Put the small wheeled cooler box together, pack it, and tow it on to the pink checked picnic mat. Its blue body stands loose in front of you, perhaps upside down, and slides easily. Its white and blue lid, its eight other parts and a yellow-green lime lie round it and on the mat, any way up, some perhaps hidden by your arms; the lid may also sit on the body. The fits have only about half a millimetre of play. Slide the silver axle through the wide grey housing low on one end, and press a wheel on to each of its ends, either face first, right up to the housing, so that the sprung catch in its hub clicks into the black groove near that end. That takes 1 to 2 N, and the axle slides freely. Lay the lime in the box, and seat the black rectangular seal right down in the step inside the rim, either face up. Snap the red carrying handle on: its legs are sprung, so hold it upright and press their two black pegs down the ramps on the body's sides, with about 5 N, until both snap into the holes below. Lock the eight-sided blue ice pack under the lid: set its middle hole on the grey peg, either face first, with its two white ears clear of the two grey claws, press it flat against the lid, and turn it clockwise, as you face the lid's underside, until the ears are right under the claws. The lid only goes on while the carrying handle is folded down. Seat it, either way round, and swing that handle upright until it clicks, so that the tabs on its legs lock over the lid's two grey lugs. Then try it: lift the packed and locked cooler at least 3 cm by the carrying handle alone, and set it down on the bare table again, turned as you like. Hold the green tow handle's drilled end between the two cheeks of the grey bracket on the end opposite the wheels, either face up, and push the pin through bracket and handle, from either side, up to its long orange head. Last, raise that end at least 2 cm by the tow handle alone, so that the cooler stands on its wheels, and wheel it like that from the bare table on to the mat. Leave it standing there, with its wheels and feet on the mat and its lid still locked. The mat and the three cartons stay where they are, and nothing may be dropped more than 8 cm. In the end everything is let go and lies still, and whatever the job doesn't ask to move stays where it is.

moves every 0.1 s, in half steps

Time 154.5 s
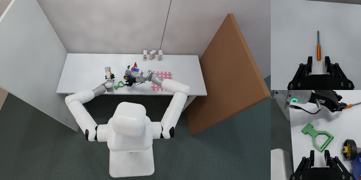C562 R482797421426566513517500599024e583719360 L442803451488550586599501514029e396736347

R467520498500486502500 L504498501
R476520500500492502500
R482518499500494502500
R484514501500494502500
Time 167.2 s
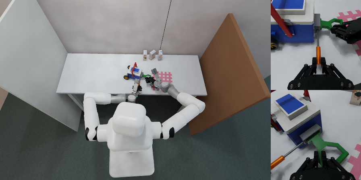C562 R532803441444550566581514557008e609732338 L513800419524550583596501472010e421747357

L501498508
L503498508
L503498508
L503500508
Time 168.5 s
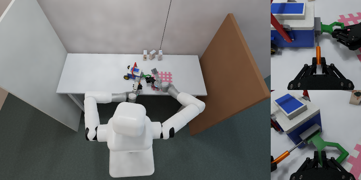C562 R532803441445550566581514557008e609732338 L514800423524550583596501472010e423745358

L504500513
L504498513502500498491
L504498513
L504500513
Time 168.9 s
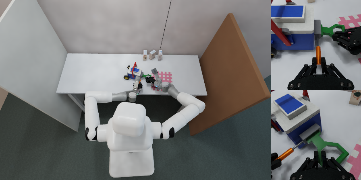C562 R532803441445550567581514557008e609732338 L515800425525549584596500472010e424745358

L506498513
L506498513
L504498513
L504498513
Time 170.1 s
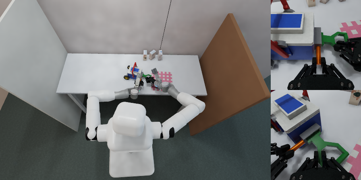C562 R533803441445550567581514556008e609732338 L518800433523549584596500474011e428746359

L502498510
R495500497 L500500500
R493500495 L500500500
R493500495
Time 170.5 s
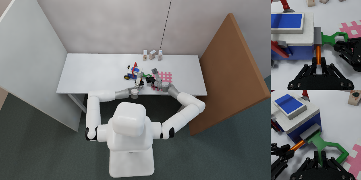C562 R533803442445550567582514556008e609732338 L518800433523549584596500474011e429745360

R495500497
R495500497
R495500497 L500500502500500500514
R495500497 L500500502500500500514
R495502497 L500500502500500500512
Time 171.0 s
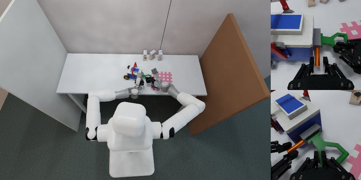C562 R532803441444550566581515557008e609732338 L518800433523549584597500474022e429745360

hold
hold
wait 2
L485494474
L472488448
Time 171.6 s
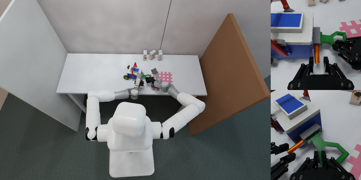C562 R532803441444550566581515557008e609732338 L517799430523549584597500474023e427745359

L465488441
L450484472502502500500
L435478499
L421474514
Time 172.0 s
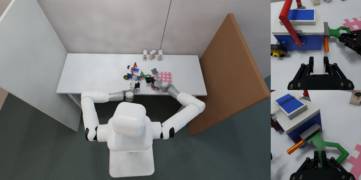C562 R532803441444550566581515557008e609732338 L509796425524549584596500473023e417743357

L451482509502498500500
R500490500499500496493 L451482511
R498482500 L441478511504500499500
R496474501499500494493 L424472516e433490465
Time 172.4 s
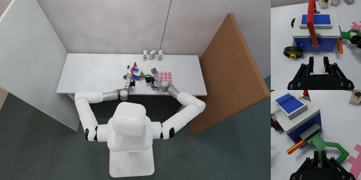C562 R532802441446552566581513557008e609731338 L496791427524547585596500473023e406740353

R496478503 L449484509e455498474
R495472505 L451484509502500498500
R496470503500500498493 L442482506
R495466505501500496493 L421474514
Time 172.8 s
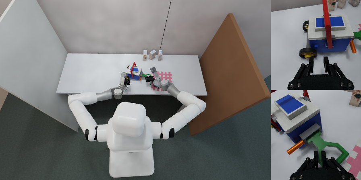C562 R532799441447555565582511556008e609729338 L485788429525546585596500472023e397738347

R493470505 L449480509502498500500
R493472505502500498493 L449480509504498499500
R495470505 L443478510
R491464506502500498493 L427476515502498500500
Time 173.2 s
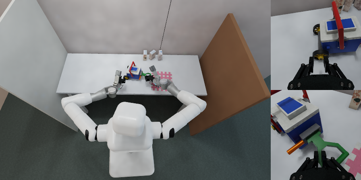C562 R531796441449556565582509556008e610728338 L474784431525545586596500472023e389735341

R493472505 L449482509
R497482505 L459484507502500500500
R499488504 L464486504e477500472
R498488502 L461486507e479502473
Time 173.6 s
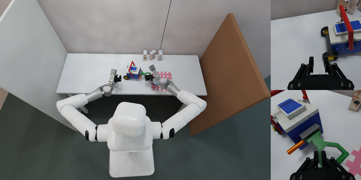C562 R530794441449556565582508556008e609727338 L466780432526544586596500471023e384733335

R498488502 L470492503
R498492502 L476494502502500500500
R500496502 L480494504
L482494503
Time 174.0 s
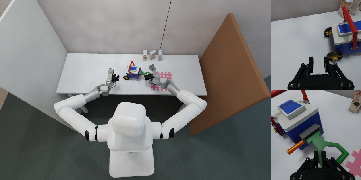C562 R530793441449556565582509557008e610727338 L462779433526543586596500471023e382733332

L482494503
L482494503
L482494503
L488494502
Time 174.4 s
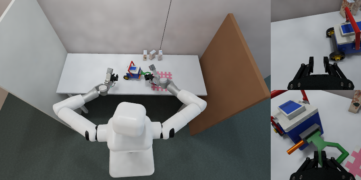C562 R530793442449556566582509557008e610727338 L460778433526543586596500471023e381732331

L492496501
L496498501
hold
hold
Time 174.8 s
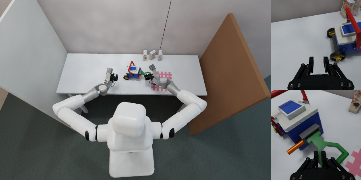C562 R530793442449556566582509557008e610727338 L459778433526543587596500471023e381732331

hold
hold
hold
hold
hold
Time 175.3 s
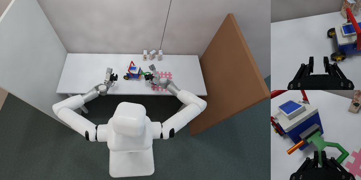C562 R530793442449556566582509557008e610727338 L459778433526543587596500471023e380732330

hold
hold
hold
hold
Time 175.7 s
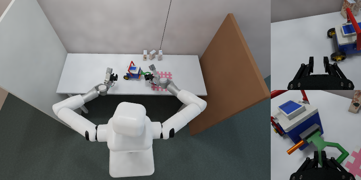C562 R530793442449556566582509557008e610727338 L459778433526543587596500471023e380732330

hold
hold
hold
hold
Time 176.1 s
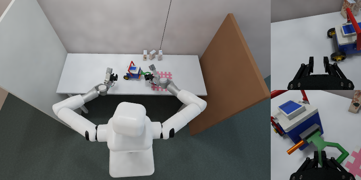C562 R530793442449556566582509557008e610727338 L459778433526543587596500471023e380732330

hold
hold
hold
hold
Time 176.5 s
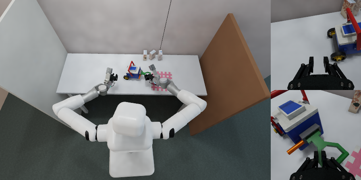C562 R530793442449556566582509557008e610727338 L459778433526543587596500471023e380732330

hold
hold
hold
hold
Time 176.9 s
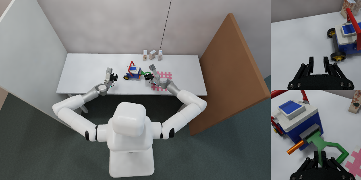C562 R530793442449556566582509557008e610727338 L459778433526543587596500471023e380732330

hold
hold
hold
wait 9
R515500495
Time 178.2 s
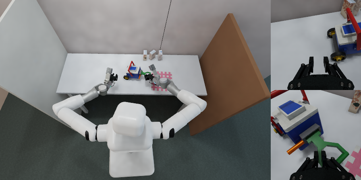C562 R530793442449556566582509557008e610727337 L459778433526543587596500471023e380732330

R531500490
R545502488
R550504485
R560502481
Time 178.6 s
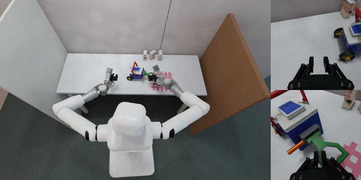C562 R539792439449556566582508557008e613726332 L459778433526543587596500471023e380732330

R568502480
R569502480
R570502481
R572502481
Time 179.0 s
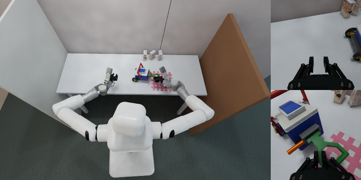C562 R553792435449556565582509557008e618725323 L459778433526543587596500471023e380732330

R574502481
R574502483
R574502483
R574502483
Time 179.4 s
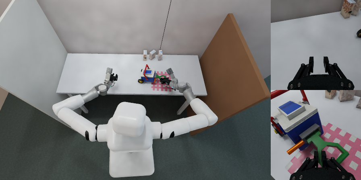C562 R567792431449556565582509557008e621725316 L459778433526543587596500471023e380732330

R576502480
R574502481
R574502483
R574502483
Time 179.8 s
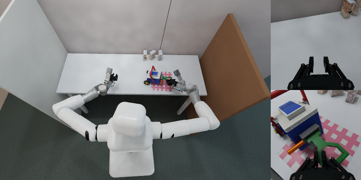C562 R582792427448556565582509557008e622725310 L459778433526543587596500471023e380732330

R576500482
R570500481
R564500484
R554502486
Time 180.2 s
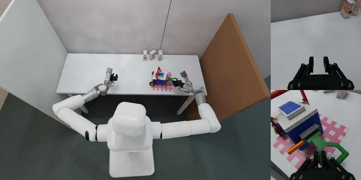C562 R595792424449556565582509557008e623725306 L459778433526543587596500471023e380732330

R550504487
R533518490498500502493
R521534494499500506493
R511544494499500508493
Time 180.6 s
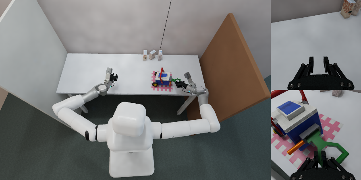C562 R601794423447553566581511557008e622726307 L459778433526543587596500471023e380732330

R509546494499500506493
R507542495499500506493
R505538495501500506493e497518515
R503532495502500514493e495524519
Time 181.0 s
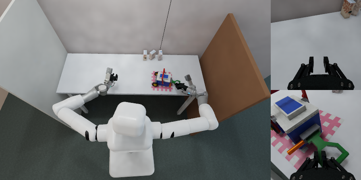C562 R602801423444549567581514557008e621728312 L459778433526543587596500471023e380732330

R499526496504500524493
R499530496506500532493
R499530496506500535493
R503528493501500518493
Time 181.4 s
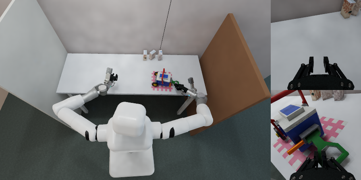C562 R601804423435532569576529559008e619734319 L459778433526543587596500471023e380732330

R505520493
R501506496500500500514
R500504498500500500514
R499506496498500500512
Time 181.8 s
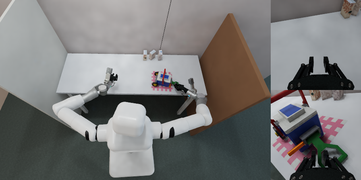C562 R601804423435531569576529559019e618736319 L459778433526543587596500471023e380732330

R499508496
R499508496
R499506496
R500504498
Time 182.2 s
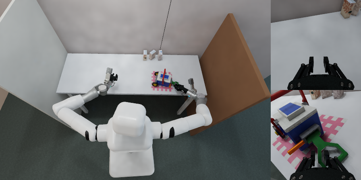C562 R601805423435531569576529558021e619735319 L459778433526543587596500471023e380732330

R514478485
R525456471
R537438467
R531436468
